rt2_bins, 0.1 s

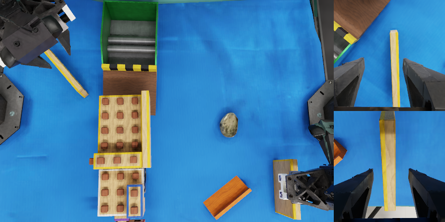R -167 -285 116, 1 -1 -100, -3 -100 0, 35. L 78 223 199, -22 -21 -95, -63 78 -3, 40. Camera -134 11 681, 21 -2 -98, 1 -100 2

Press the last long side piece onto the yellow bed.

0 128 128 128 128 128 128 112 131 132 117 128 128 130 105
